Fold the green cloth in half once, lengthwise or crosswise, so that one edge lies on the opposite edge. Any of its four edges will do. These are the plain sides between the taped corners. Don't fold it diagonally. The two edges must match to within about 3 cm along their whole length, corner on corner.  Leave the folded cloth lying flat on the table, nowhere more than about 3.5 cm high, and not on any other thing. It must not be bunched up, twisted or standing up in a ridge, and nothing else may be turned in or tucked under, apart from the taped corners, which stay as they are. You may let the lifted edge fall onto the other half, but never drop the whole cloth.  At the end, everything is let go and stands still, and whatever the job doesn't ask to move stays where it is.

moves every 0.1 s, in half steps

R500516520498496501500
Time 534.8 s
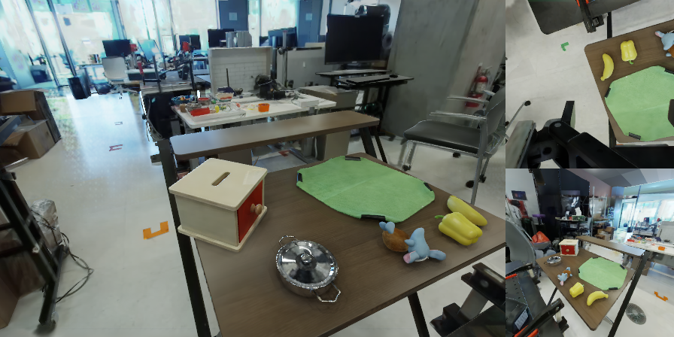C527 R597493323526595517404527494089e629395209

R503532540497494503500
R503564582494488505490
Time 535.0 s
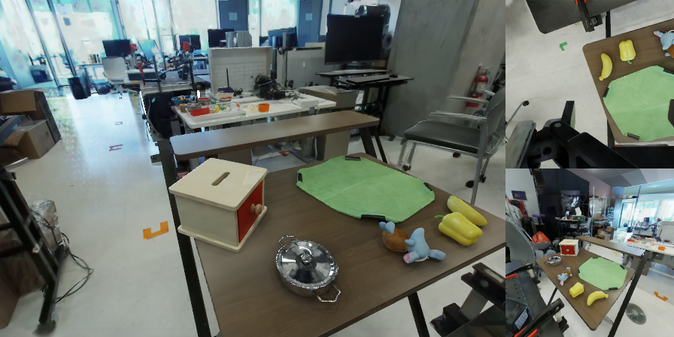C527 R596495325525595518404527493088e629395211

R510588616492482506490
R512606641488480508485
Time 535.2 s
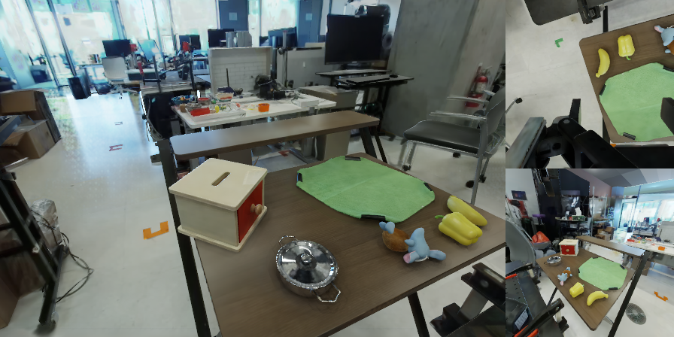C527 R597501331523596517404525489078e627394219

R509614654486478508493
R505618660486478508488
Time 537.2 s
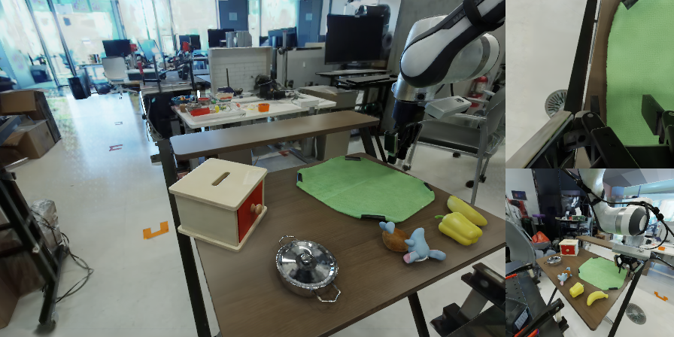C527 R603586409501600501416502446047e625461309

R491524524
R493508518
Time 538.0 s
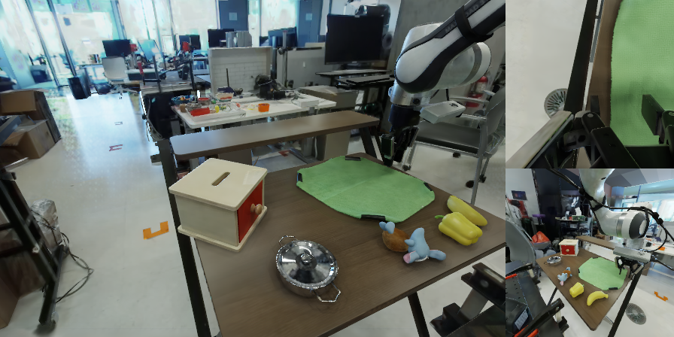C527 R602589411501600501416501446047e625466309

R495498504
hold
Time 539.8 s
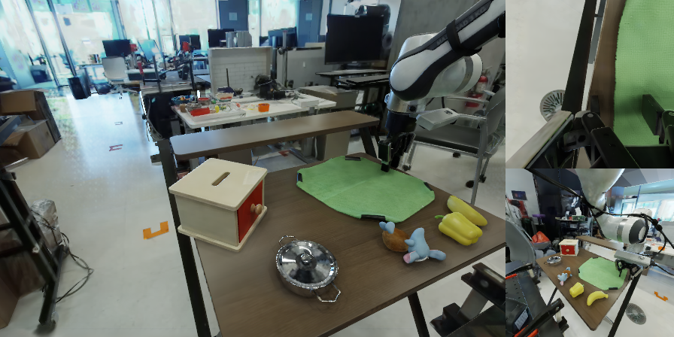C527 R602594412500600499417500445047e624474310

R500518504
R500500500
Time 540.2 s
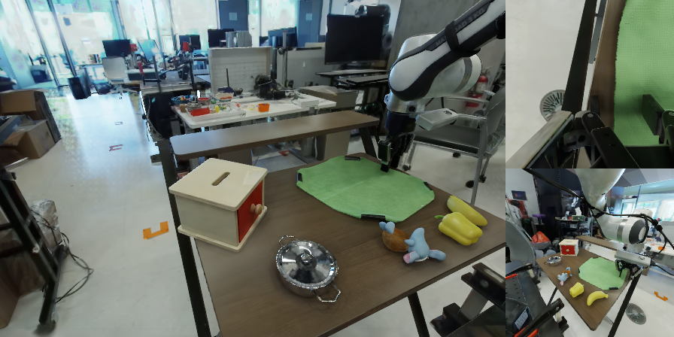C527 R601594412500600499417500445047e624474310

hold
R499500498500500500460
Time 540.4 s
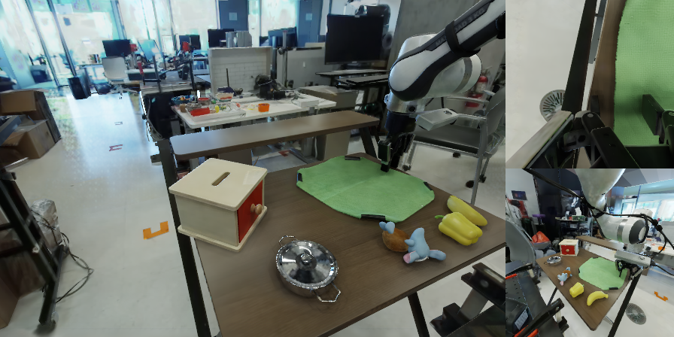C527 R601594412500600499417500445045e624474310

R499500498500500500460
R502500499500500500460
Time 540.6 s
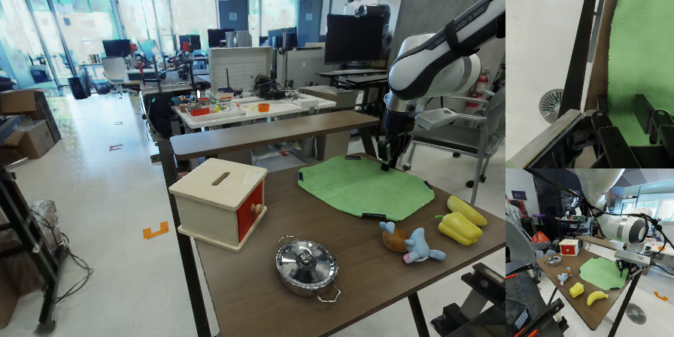C527 R601594413500600499417499445028e624474310

R505504498499500498468
R505506496499500498478
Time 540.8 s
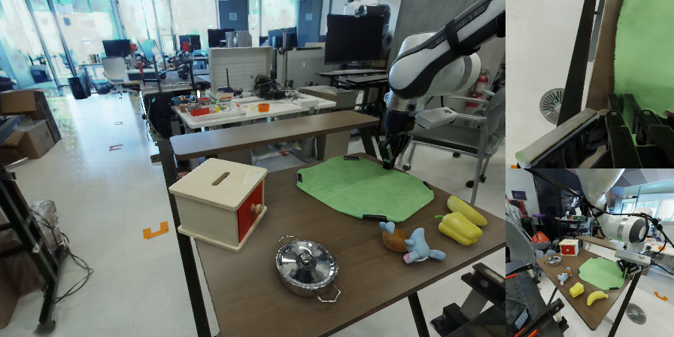C527 R601593413500600500417499445011e624474310

R504506494499500498489
R505506496499500498491
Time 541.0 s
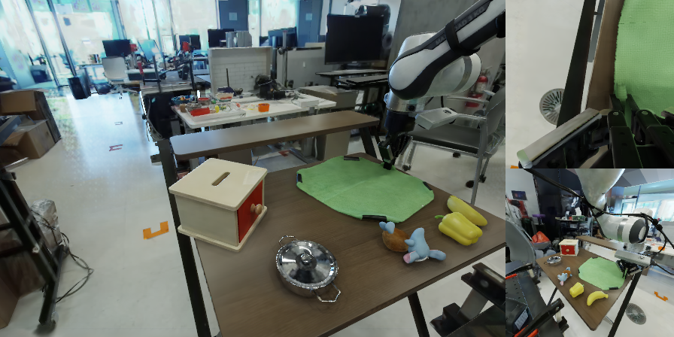C527 R601594413500600499417499445009e624474310

R505506496499500498491
R505504496499500498491
R505504496
R503504497
R503504497
R503504497
R504488494
R504474494
R504444489
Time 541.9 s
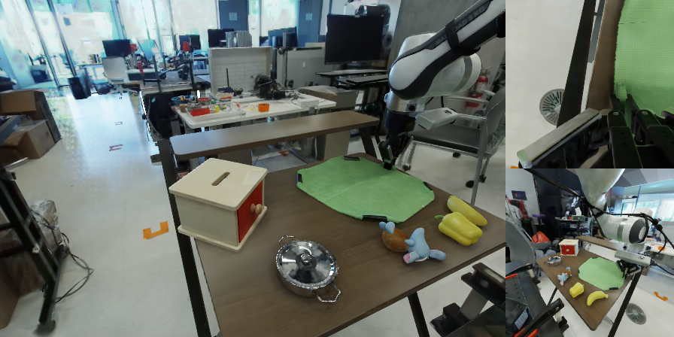C527 R601593412500600499417499445009e624473310

R502414486
R493380479
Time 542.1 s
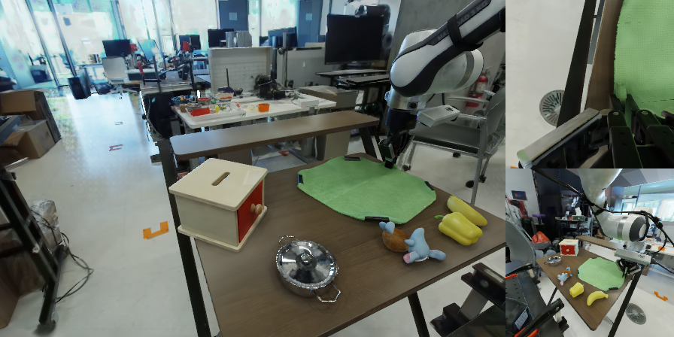C527 R601590412500600499417500444009e624470310

R486354473
R471342458
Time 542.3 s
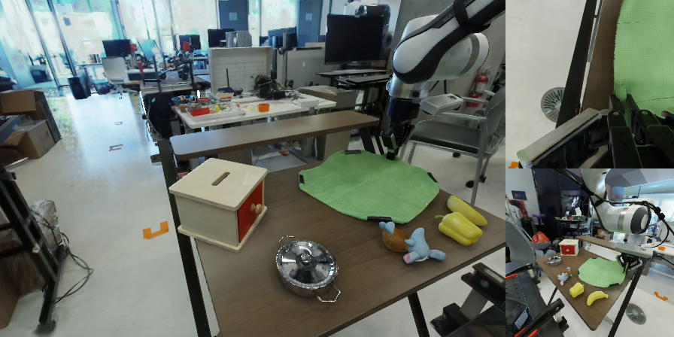C527 R601582412501600500418500443009e624463309

R456342445
R438354429
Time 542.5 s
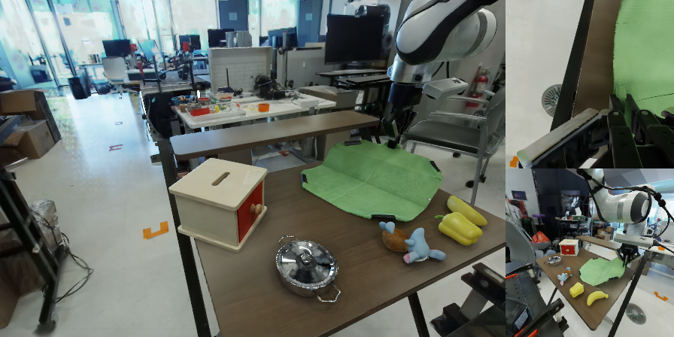C527 R598573410501600500418501443009e624454307

R426368421
R427396423
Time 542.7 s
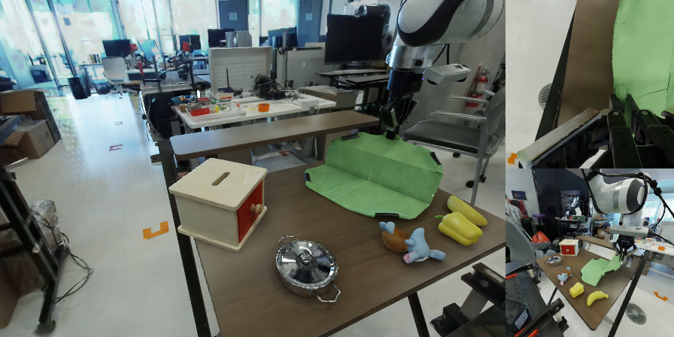C527 R593565405501600500418500443009e623446304

R432420432
R444442444
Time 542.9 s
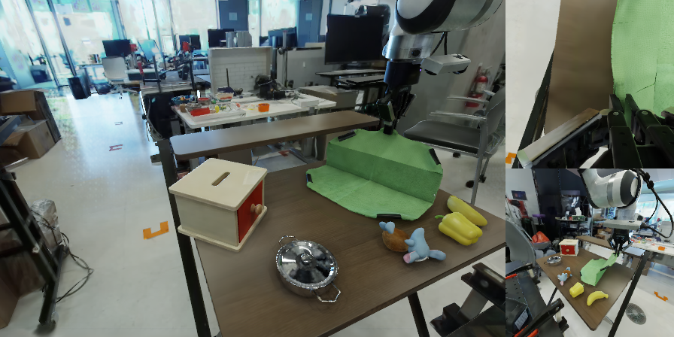C527 R588561401501600499418500443009e621441302

R455454457
R467462471
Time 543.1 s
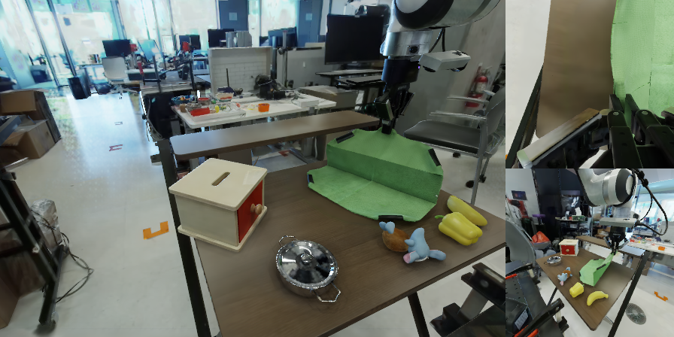C527 R586560398502600498418500443009e621438301

R469464479
R470466483503504503492
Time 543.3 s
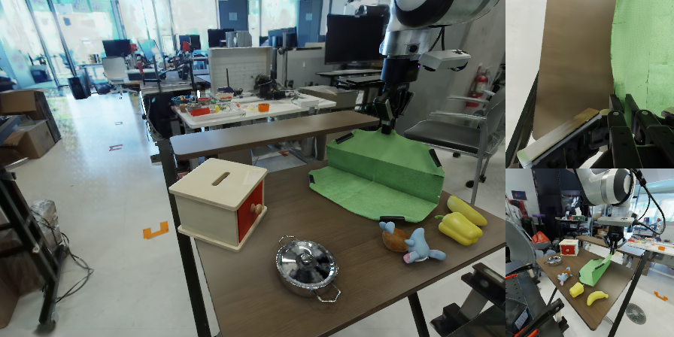C527 R585559396502600497418500443009e620437300

R468466486503504503492
R466466487504504505492
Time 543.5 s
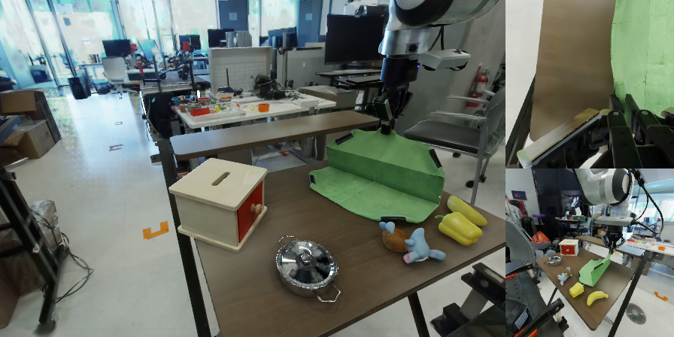C527 R584559395502600497418500443009e620436300

R465466489504504505492
R465466491504504505492
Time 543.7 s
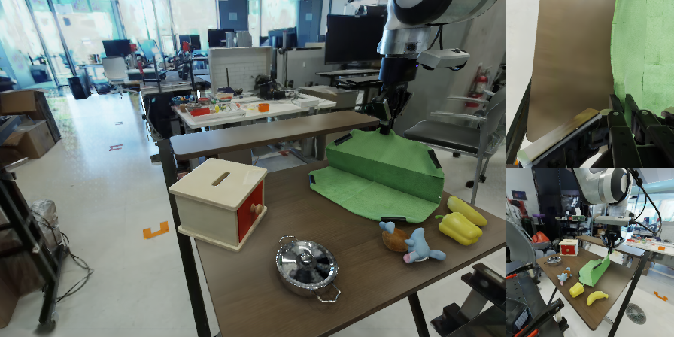C527 R582559394502600497418500443009e620436300

R469468494506504504491
R474468496506504504491
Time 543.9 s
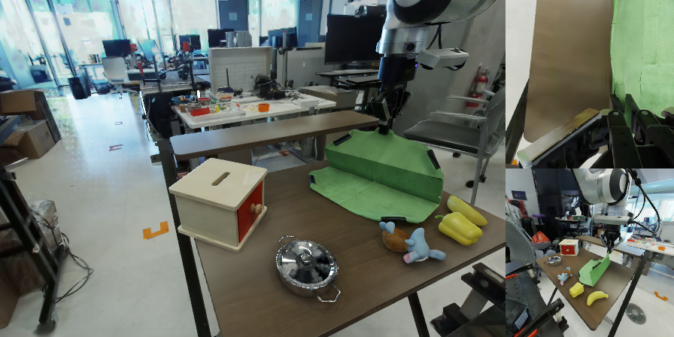C527 R581558394502600497418500443009e619436299

R478470499506504504492
R480470500506504504492
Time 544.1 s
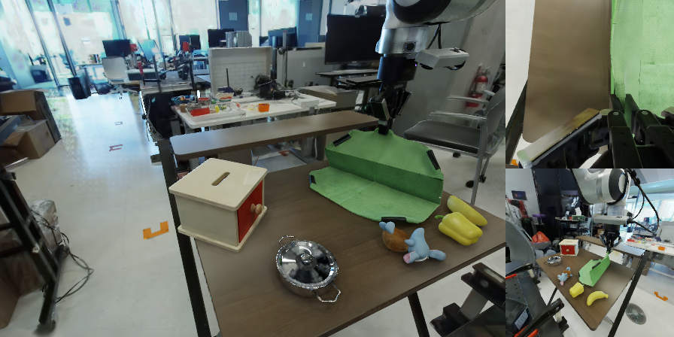C527 R581558393502600497418500443009e619435299

R481470502506504504492
R482470504506504504492
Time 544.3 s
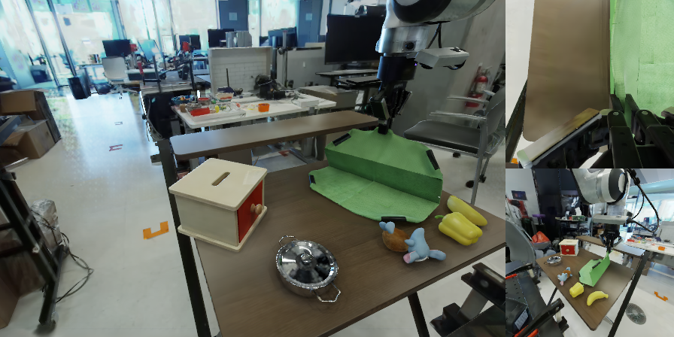C527 R580557394501600498418500443009e619435299

R483474501503504503492
R489480500
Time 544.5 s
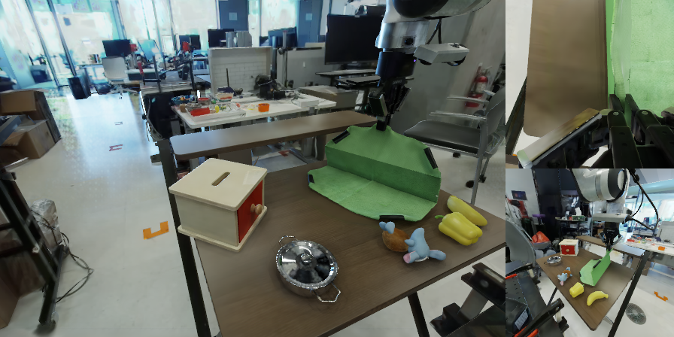C527 R579555394501600499417500444009e619433298

R495490498
hold
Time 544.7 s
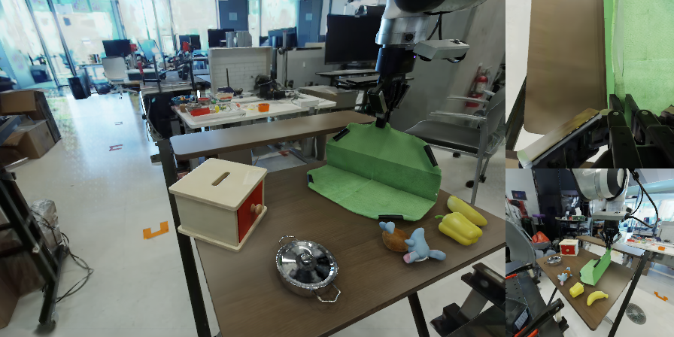C527 R579554394500600499417500444009e619433298

R502506499
R501506502
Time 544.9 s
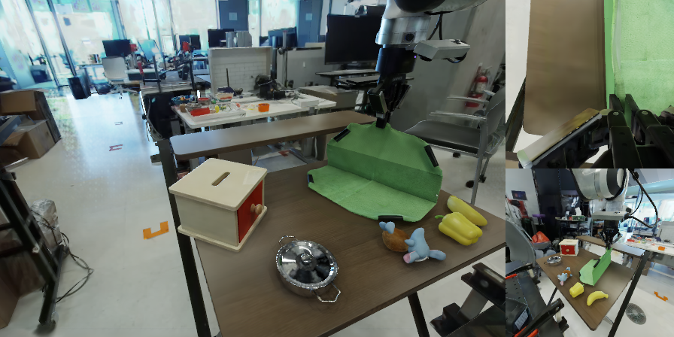C527 R579554393500600499417500445009e619432297

R502506504
R500504504
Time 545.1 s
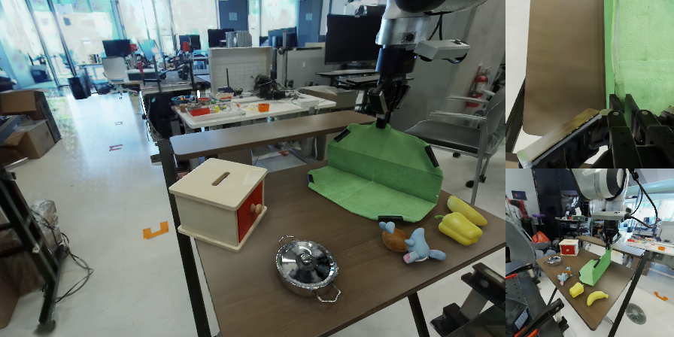C527 R579554393500600499417500445009e619432297

R501504506
R500504504
R500504504
R500504504
R498504505
R498504505
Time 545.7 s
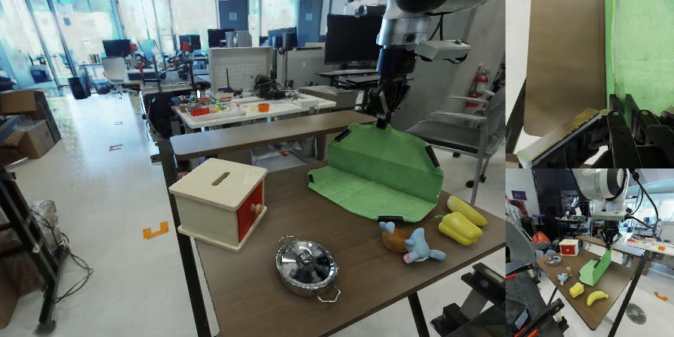C527 R579554393500600499417500445009e619432298

R498502505
R498502505
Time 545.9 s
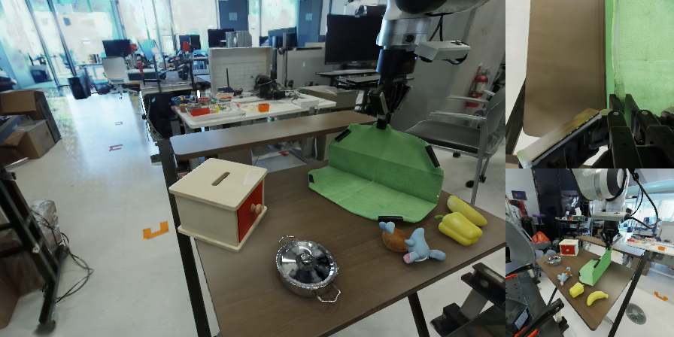C527 R579554393500600499417500445009e619433298

R498500505
R498500505
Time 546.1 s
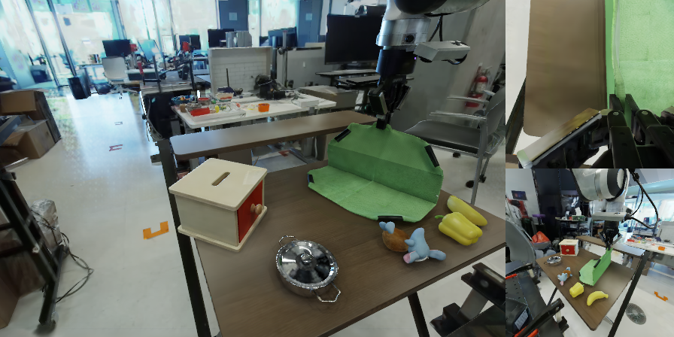C527 R579555393500600499417500445009e619433298

hold
hold
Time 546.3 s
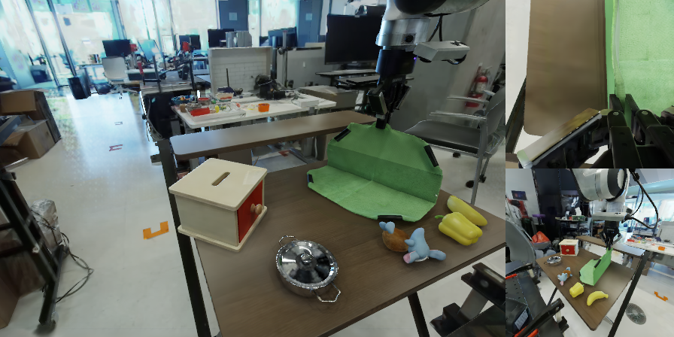C527 R579555394500600499416500445009e619433298

hold
hold
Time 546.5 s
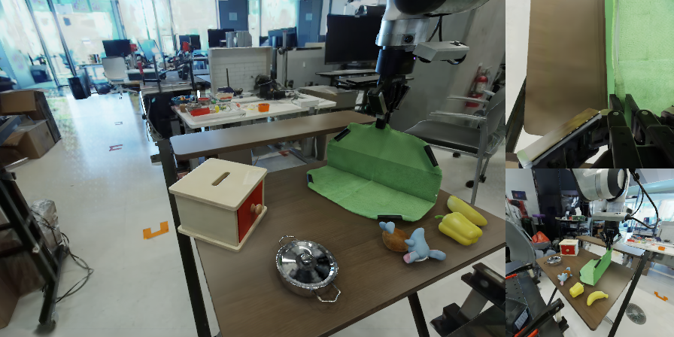C527 R579555394500600499416500445009e619433298

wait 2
R483500486
R465500476503498501491
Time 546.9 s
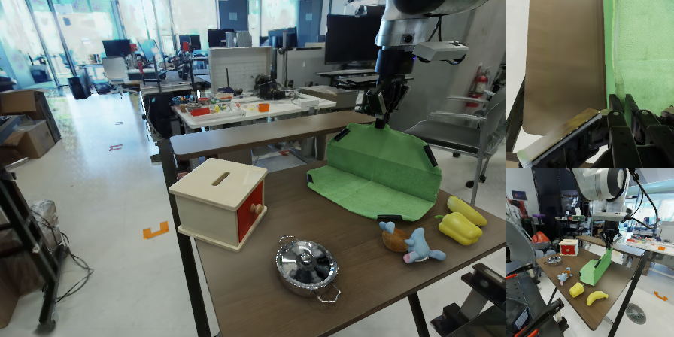C527 R578555394500600499417499445009e619433298

R437508456
R417518441
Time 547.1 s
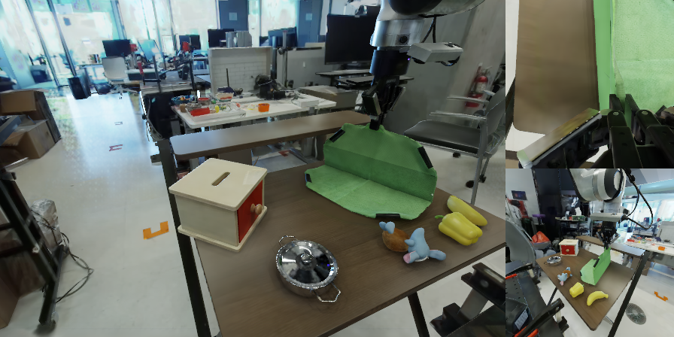C527 R573555392499600499418499443009e617433298

R407534430
R409548429
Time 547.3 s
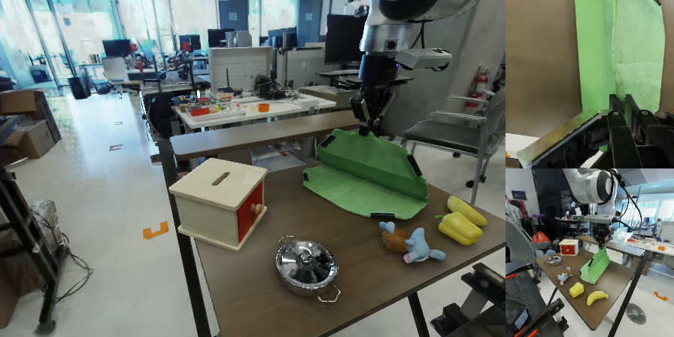C527 R565558387498600499418498443009e614433297

R420566437502504495491
R433582447504504494491
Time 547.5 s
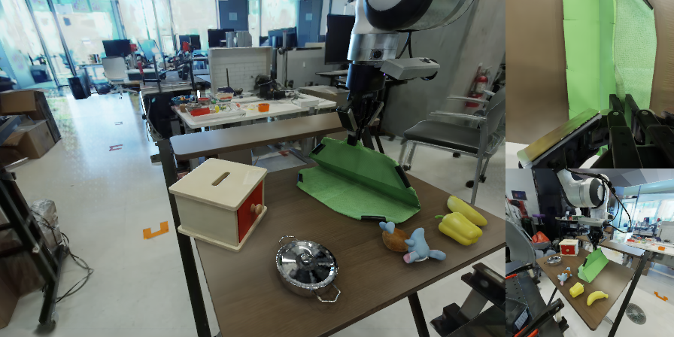C527 R557562382498600498418497443009e611435297

R445596459504504494491
R452604466504504494491
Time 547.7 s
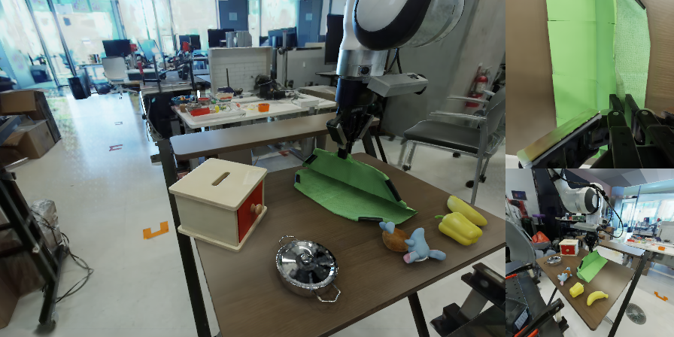C527 R551569378498600498418497443009e608438298

R463604477504504494491
R469600490506502495491
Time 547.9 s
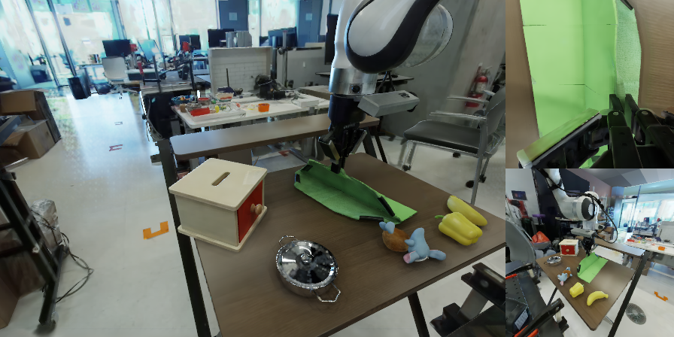C527 R548576375498600498418497443009e605442299

R482588499506502495491
R489582505506502495491
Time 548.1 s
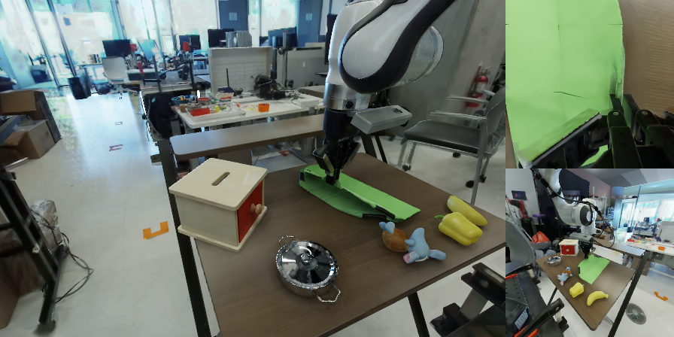C527 R546583373498600498418497443009e603446300

R498560510506504495491
R499542513506504493492
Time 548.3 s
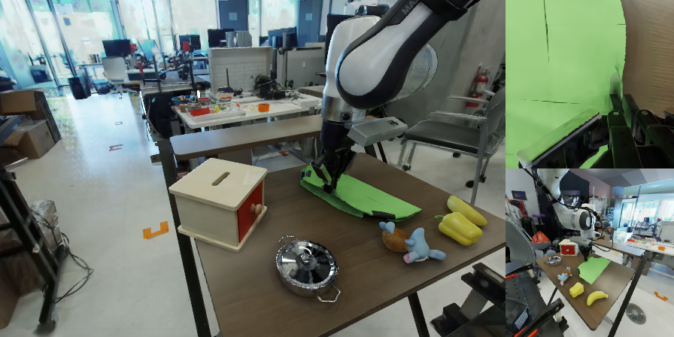C527 R545588373498600498418497443009e602450301

R503522512506502493492
R503510512504502494492
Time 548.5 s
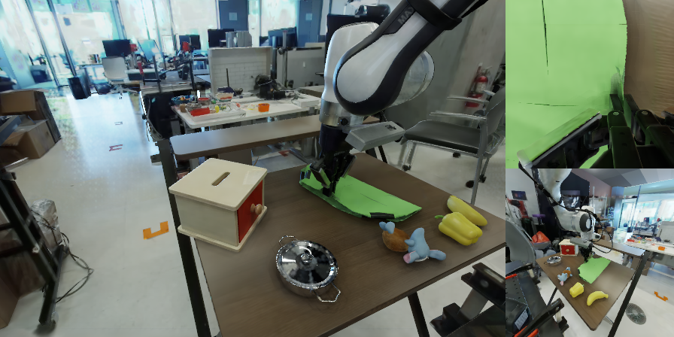C527 R544589374498600498417497444009e601452301

R505504511505502496492
R508502508504502494492
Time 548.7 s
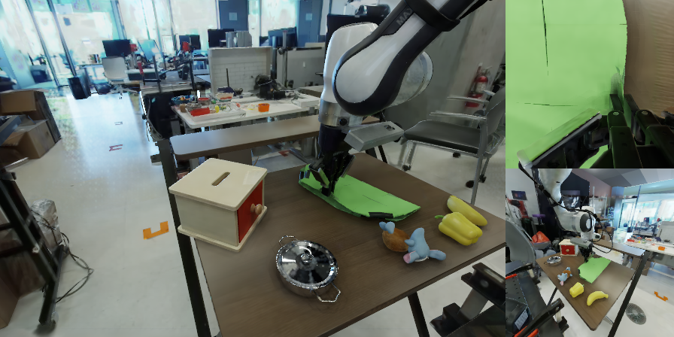C527 R544589374498600499417497444009e601452301

R509502505504502494492
R509504505504502494492
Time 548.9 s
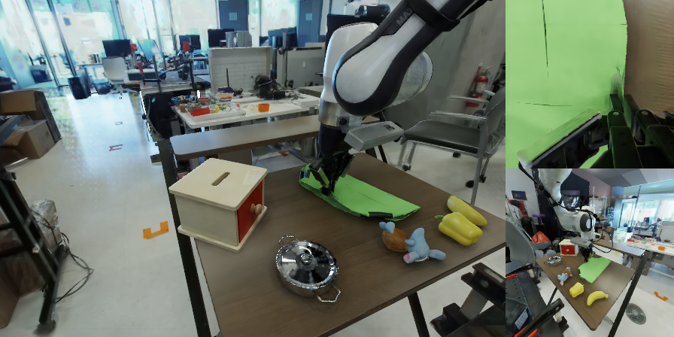C527 R544589374498600499417498444009e601452301

R508504503504502494492
R505502502
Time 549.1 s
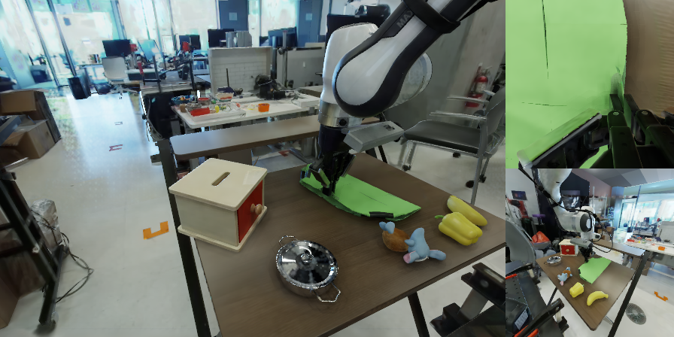C527 R545590375500600500417500444009e601452301

R503502501
hold
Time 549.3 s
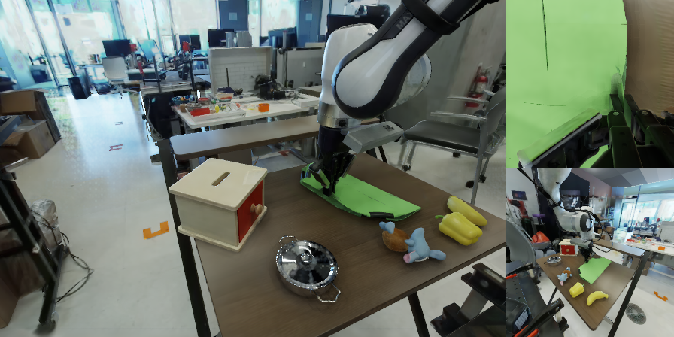C527 R545590375501600500417501444009e600452301

hold
hold
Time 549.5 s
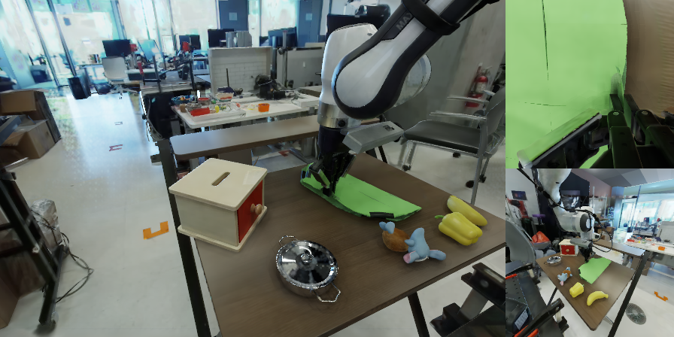C527 R545590375501600501417501444009e600452301

hold
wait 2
R500500500499500503518
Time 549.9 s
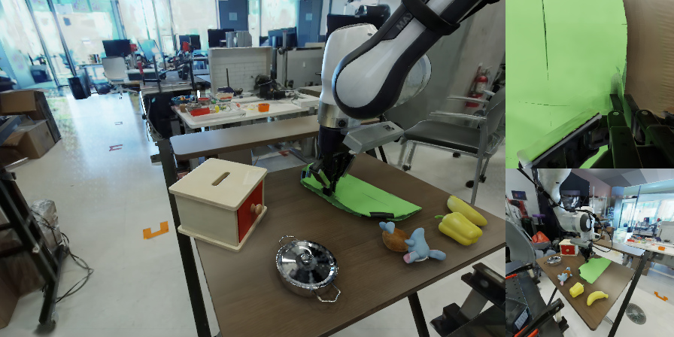C527 R545590375501600501417501444009e600452301

R500500500499500503518
R500500500499500503518
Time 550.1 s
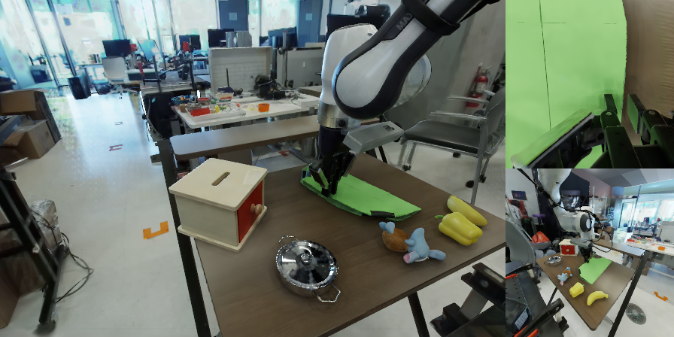C527 R545590375501600501417501444023e600452301

R500500500499500503508
hold
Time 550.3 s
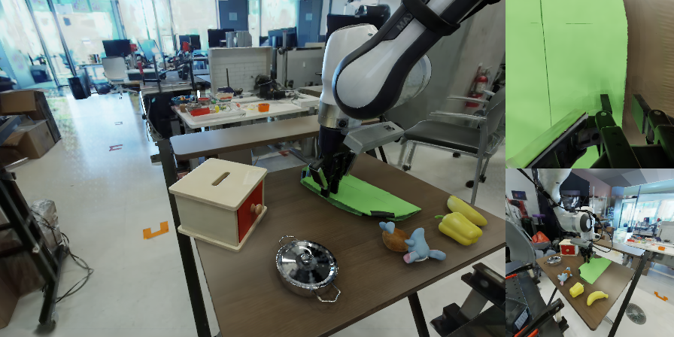C527 R546590375501600501417501445027e600452301

hold
hold
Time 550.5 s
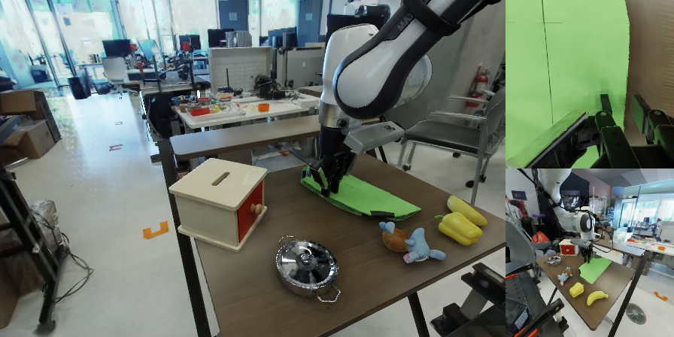C527 R546590375501600501417501445027e600452301

R497498497
R496498495
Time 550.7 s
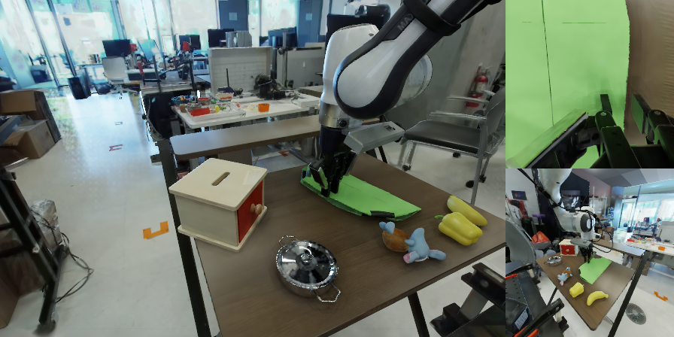C527 R546590375500600501417501445027e600452301

R497498497
hold
